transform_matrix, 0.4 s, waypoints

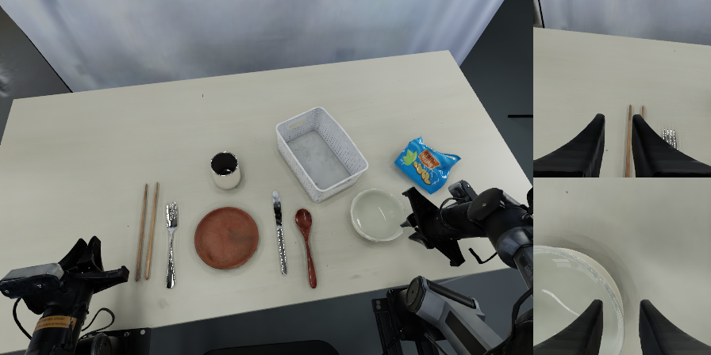R 154 -340 80, 24 11 -97, -88 -39 -26, 23. L 181 291 177, 95 0 -31, 2 -100 8, 16. Camera -8 -2 718, 46 -6 -89, -14 -99 0
right matrix: 0.405 -0.883 0.238 0.154 -0.914 -0.391 0.106 -0.340 -0.001 -0.260 -0.965 0.080; gripper: 0.023
left matrix: 0.308 0.021 0.951 0.181 0.079 -0.997 -0.003 0.291 0.948 0.076 -0.309 0.177; gripper: 0.016

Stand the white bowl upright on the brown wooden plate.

right matrix: 0.683 -0.705 0.192 0.156 -0.731 -0.658 0.180 -0.339 -0.001 -0.263 -0.965 0.082; gripper: 0.024
left matrix: 0.308 0.027 0.951 0.181 0.077 -0.997 0.004 0.292 0.948 0.072 -0.309 0.177; gripper: 0.017
